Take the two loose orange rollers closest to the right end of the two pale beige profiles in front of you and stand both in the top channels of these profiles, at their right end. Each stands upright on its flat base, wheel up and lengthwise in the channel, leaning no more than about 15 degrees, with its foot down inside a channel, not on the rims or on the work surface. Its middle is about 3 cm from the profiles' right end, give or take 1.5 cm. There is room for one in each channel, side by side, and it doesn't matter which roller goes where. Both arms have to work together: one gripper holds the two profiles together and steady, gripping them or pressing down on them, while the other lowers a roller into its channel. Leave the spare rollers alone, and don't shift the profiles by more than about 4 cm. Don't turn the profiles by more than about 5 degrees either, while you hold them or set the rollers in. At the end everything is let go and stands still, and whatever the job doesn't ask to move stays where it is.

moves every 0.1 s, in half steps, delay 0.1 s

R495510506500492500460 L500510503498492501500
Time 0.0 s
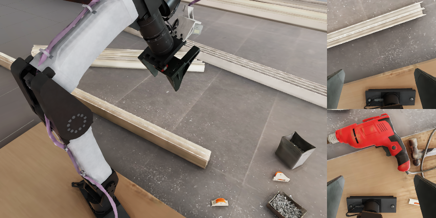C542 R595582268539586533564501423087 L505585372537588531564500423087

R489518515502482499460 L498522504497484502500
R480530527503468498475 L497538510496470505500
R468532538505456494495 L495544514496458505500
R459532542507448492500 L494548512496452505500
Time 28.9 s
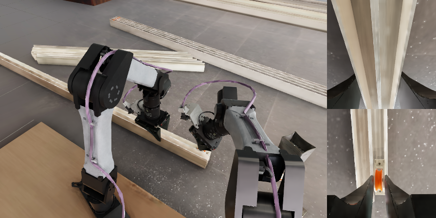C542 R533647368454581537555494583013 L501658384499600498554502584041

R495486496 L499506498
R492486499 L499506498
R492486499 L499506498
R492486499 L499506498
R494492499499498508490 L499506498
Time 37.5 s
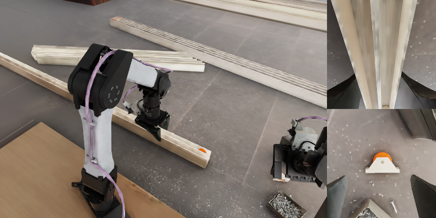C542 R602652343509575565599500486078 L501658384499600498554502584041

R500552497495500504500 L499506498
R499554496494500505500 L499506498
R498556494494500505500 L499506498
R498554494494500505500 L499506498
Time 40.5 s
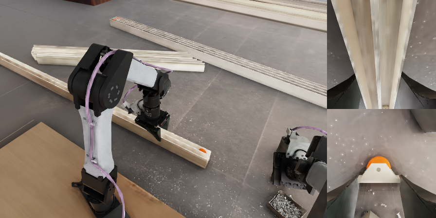C542 R600661343512578562598501481049 L501658384499600498554502584041

R421454521504532499490 L499506498
R427454519508538497490 L499506498
R435454516506538495490 L499506498
R430454517509540496490 L499506498
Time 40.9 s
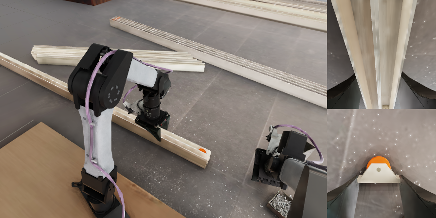C542 R586661344518579558595501469049 L501658384499600498554502584041

R436454517509540496490 L499506498
R445454516509538496490 L499506498
R457458516511534495490 L499506498
R467464512509530496490 L499506498
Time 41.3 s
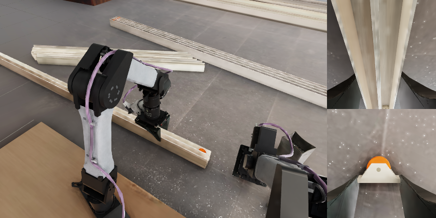C542 R574661345527579554589500455049 L501658384499600498554502584041

R472468509509524496490 L499506498
R477468509509520496490 L499506498
R485474506508514497490 L499506498
R489478505508510497490 L499506498
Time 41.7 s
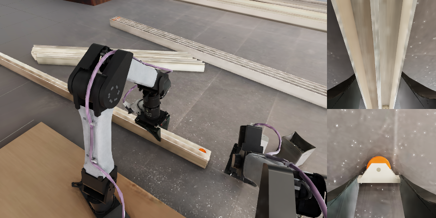C542 R570661346533579552585499447049 L501658384499600498554502584041

R489484505508508497490 L499506498
R489488505505506496490 L499506498
R488494504503504498490 L499506498
R488498504 L499506498
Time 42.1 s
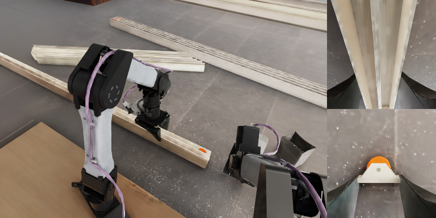C542 R570661346536577552583500444049 L501658384499600498554502584041

R490498503 L499506498
R488498501 L499506498
R490498500 L499506498
R490498500 L499506498
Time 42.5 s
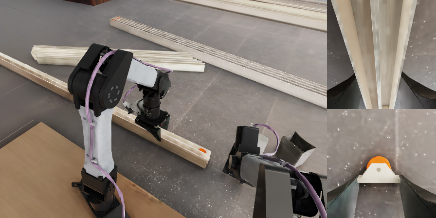C542 R569661346536577553582500443049 L501658384499600498554502584041

R490498500 L499506498
R490498500 L499506498
R490498500 L499506498
R492498499 L499506498
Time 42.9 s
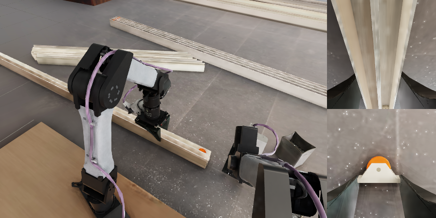C542 R569661346537577553582500443049 L501658384499600498554502584041

R494498499 L499506498
R496498498 L499506498
L499506498
L499506498
L499506498
L499506498
L499506498
L499506498
L499506498
L499506498
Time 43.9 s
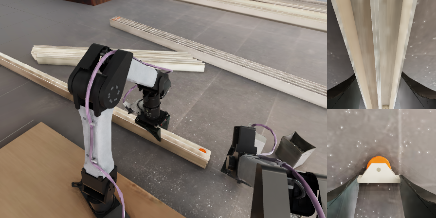C542 R568661346537576552582499443049 L501658384499600498554502584041

R500498500500500500521 L499506498
R500498500500500500521 L499506498
R501498502500500500518 L499506498
R500498503 L499506498
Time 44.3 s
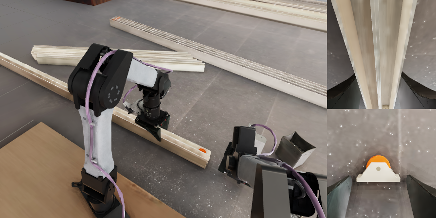C542 R568661346537577552582499443068 L501658384499600498554502584041

R501498504 L499506498
R501498504 L499506498
R501498504 L499506498
R501496504495500504500 L499506498
R501494504489502508500 L499506498
R503490510482502516500 L499506498
R509488523480504520500 L499506498
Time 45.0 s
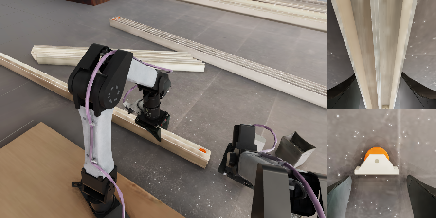C542 R567661343534582546582497443068 L501658384499600498554502584041

R515490534481506521500 L499506498
R519498533479506523500 L499506498
R521504529478508524500 L499506498
R520508527478506524500 L499506498
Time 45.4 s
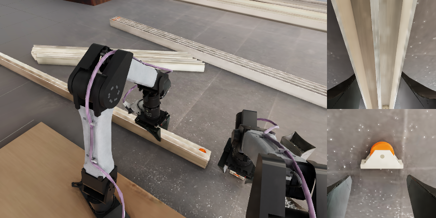C542 R565660344523593529583497444068 L501658384499600498554502584041

R519508529479506523500 L499506498
R519510529483506520500 L499506498
R520514527487504517500 L499506498
R521520525491504514500 L499506498
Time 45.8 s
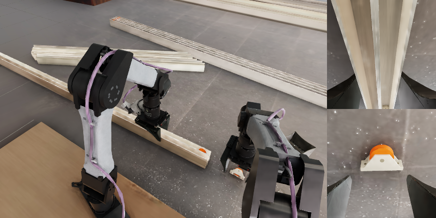C542 R566660345512599511582496443068 L501658384499600498554502584041

R520524520493504510500 L499506498
R519524519496504508500 L499506498
R518520514 L499506498
R518516511 L499506498
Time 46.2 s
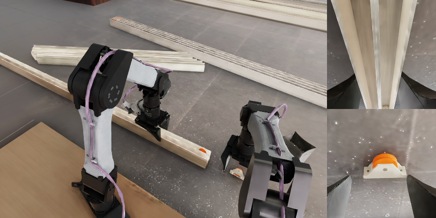C542 R566662346506600504582498442069 L501658384499600498554502584041

R520512510 L499506498
R520510507 L499506498
R520510507 L499506498
R521512505 L499506498
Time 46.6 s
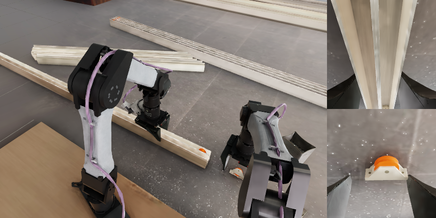C542 R566662347505600504582499442069 L501658384499600498554502584041

R518512504 L499506498
R512510503 L499506498
R505504506 L499506498
R500500507 L499506498
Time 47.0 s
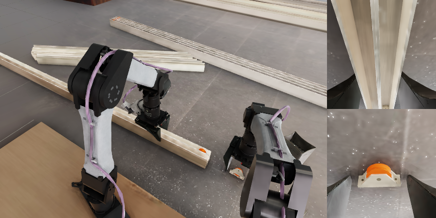C542 R568664347505600504581499441069 L501658384499600498554502584041

R501498504 L499506498
L499506498
L499506498
L499506498
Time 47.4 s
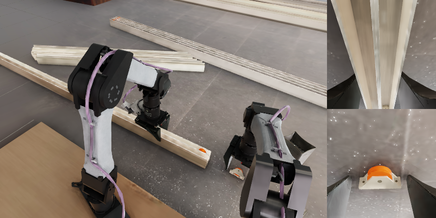C542 R568664347505600505581499441069 L501658384499600498554502584041

L499506498
R497500500500500500460 L499506498
R497500500500500500460 L499506498
R499500498500500500460 L499506498
R498500497500500500460 L499506498
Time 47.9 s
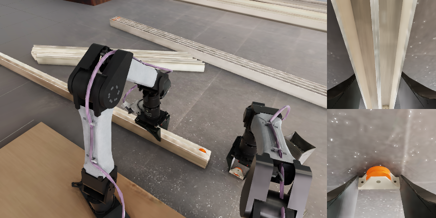C542 R568664348505600505581499441049 L501658384499600498554502584041

R498500497499500498460 L499506498
R498500497499500498460 L499506498
R499484496506500495490 L499506498
R499468496513500491490 L499506498
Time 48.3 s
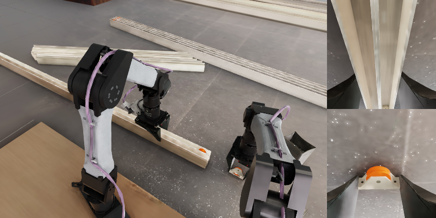C542 R568664348505600506581499441049 L501658384499600498554502584041

R498456494524500482490 L499506498
R499446496531500475490 L499506498
R498448494535502470490 L499506498
R498452494538502467490 L499506498
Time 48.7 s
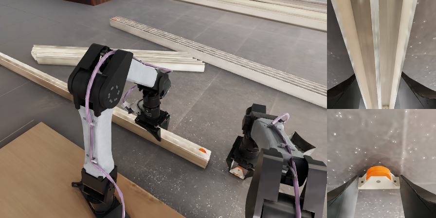C542 R569662348513597521581501442049 L501658384499600498554502584041

R498460494538504467490 L499506498
R499466488535504467490 L499506498
R502470489535506467490 L499506498
R502470489536506468490 L499506498
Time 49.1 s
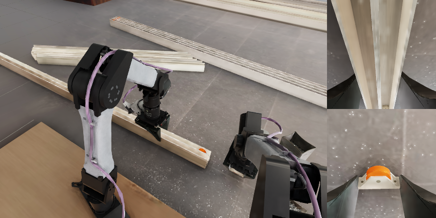C542 R568660348528585543582502443049 L501658384499600498554502584041

R503468490536506468490 L499506498
R503468490535506467490 L499506498
R505470489535506467490 L499506498
R505472489534504465490 L499506498
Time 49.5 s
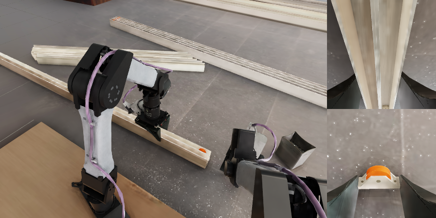C542 R568658348541567562581503442049 L501658384499600498554502584041

R506476488532504466490 L499506498
R505476486532506466490 L499506498
R503478488532506466490 L499506498
R503488488531506467490 L499506498
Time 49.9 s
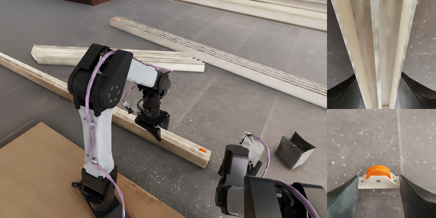C542 R568654348551541576582504443049 L501658384499600498554502584041

R503516483520506470490 L499506498
R503544478511506475490 L499506498
R501550482501506482490 L499506498
R502544486498504487490 L499506498
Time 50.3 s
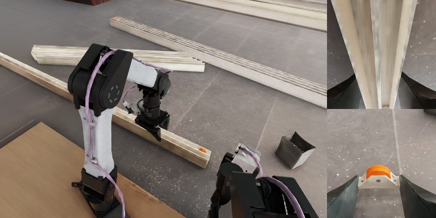C542 R568653347556517581582504442049 L501658384499600498554502584041

R500532493498504491490 L499506498
R499526496500502493490 L499506498
R498526497 L499506498
R499526498 L499506498
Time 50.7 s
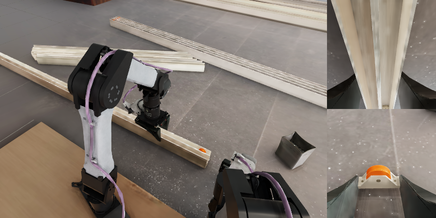C542 R568657346558513581581501442049 L501658384499600498554502584041

R499526498 L499506498
R498518501 L499506498
R498512501 L499506498
R498508504 L499506498
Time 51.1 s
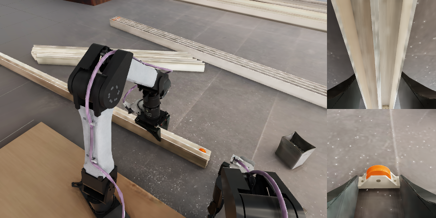C542 R568659346558513581581500442049 L501658384499600498554502584041

R500508503 L499506498
R500508503 L499506498
R498508504 L499506498
R498506504 L499506498
R500506503 L499506498
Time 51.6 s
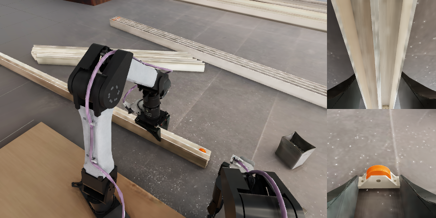C542 R568659346558513580581500441049 L501658384499600498554502584041

R498506501 L499506498
R498506501 L499506498
R497506500 L499506498
R499506498 L499506498
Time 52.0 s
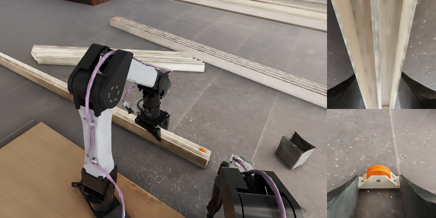C542 R568659346559513580581500441049 L501658384499600498554502584041

R499506498 L499506498
R499506498 L499506498
R499506498497500500521 L499506498
R499506498497500500521 L499506498
R499506498498500501518 L499506498
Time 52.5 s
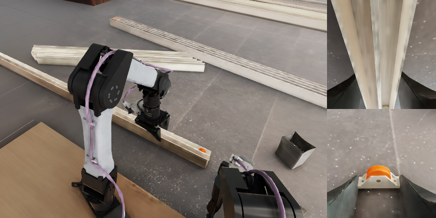C542 R568659346559512580580500440059 L501658384499600498554502584041

R496506498 L499506498
R496506498 L499506498
R496504498 L499506498
R496504498 L499506498
R496482498497490502500 L499506498
R497460500494482505500 L499506498
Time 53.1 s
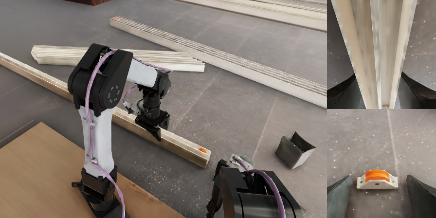C542 R568659346560513579580500440068 L501658384499600498554502584041

R496432501489468508500 L499506498
R496412501490458510500 L499506498
R499412506497452510500 L499506498
R497414517504448509500 L499506498
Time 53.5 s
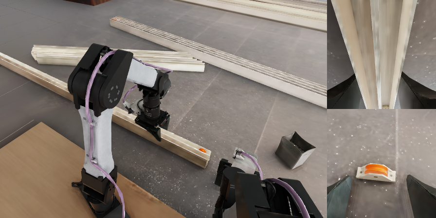C542 R568657344547529583588496452068 L501658384499600498554502584041

R492434516500446507500 L499506498
R489442518498444507500 L499506498
R491426529504444505500 L499506498
R496412535508444501500 L499506498
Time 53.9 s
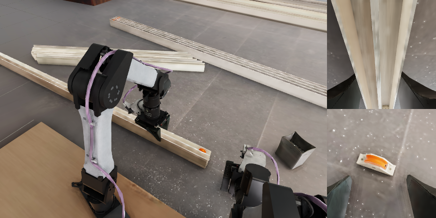C542 R567659342526543586596499471068 L501658384499600498554502584041

R499408536510444497500 L499506498
R501412532509444496500 L499506498
R503414530508444494500 L499506498
R504414529510446493500 L499506498
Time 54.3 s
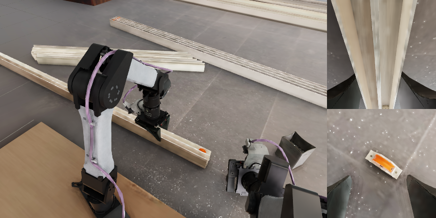C542 R566658344497555583600506500068 L501658384499600498554502584041

R508414531512446489500 L499506498
R510422527511446487500 L499506498
R513432528509446486500 L499506498
R515446527508446487500 L499506498
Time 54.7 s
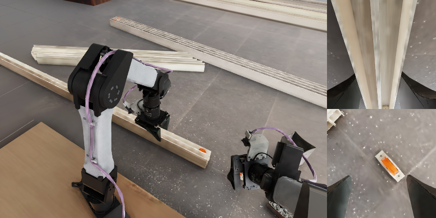C542 R565653345475561575597508525068 L501658384499600498554502584041

R515456524507446485500 L499506498
R518456524508446484500 L499506498
R522454526511446482500 L499506498
R524456529513446481500 L499506498
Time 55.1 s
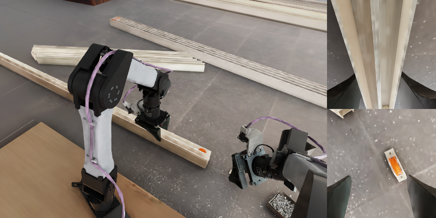C542 R563652344457569558586512549068 L501658384499600498554502584041

R526462528515448479487 L499506498
R526470528515450479487 L499506498
R525476527516458481492 L499506498
R523482528517464483500 L499506498
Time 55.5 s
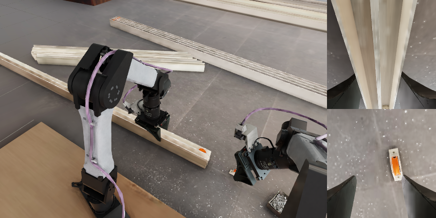C542 R563651345447574542571512569056 L501658384499600498554502584041

R522484523515472484500 L499506498
R520482520515480487500 L499506498
R517480520513488491500 L499506498
R514478519511494492500 L499506498
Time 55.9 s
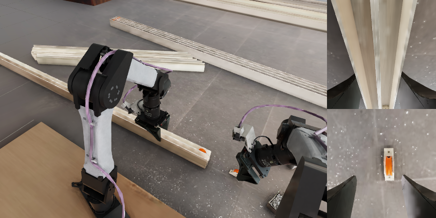C542 R565652346445575536561507579056 L501658384499600498554502584041

R511478519511498495500 L499506498
R510478517509500496500 L499506498
R509478516509500496500 L499506498
R507480512508500497500 L499506498
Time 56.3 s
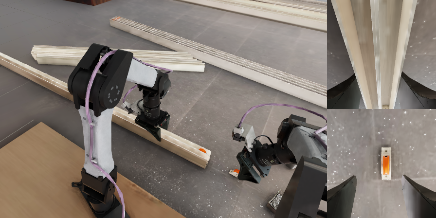C542 R565651347446576536560505580056 L501658384499600498554502584041

R505484506 L499506498
R504486505 L499506498
R502488503 L499506498
R501488502 L499506498
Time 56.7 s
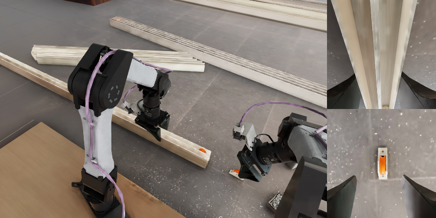C542 R566650348446576537560503580056 L501658384499600498554502584041

R501490502 L499506498
R501490502 L499506498
R501490502 L499506498
R501490502 L499506498
R501490502 L499506498
R501490502 L499506498
R501492502 L499506498
R501494502 L499506498
L499506498
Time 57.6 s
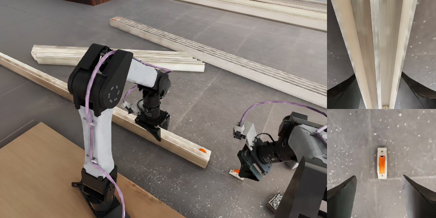C542 R566649348446576537560502580056 L501658384499600498554502584041

L499506498
L499506498
R496512505501502502488 L499506498
R492522509501502502488 L499506498
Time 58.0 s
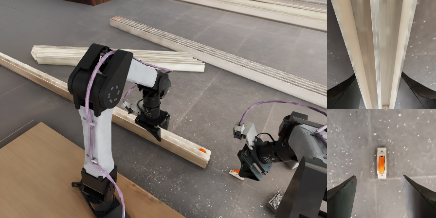C542 R566649348447576538560501580053 L501658384499600498554502584041

R490526503497502502493 L499506498
R482534493491502504500 L499506498
R480538493491502504500 L499506498
R478544491489502505500 L499506498
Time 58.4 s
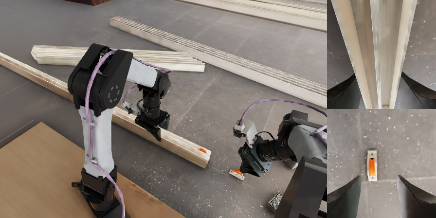C542 R567649351448575542560497580044 L501658384499600498554502584041

R480546490488502507500 L499506498
R485542489489502505500 L499506498
R483548487489502505500 L499506498
R482554486488500507500 L499506498
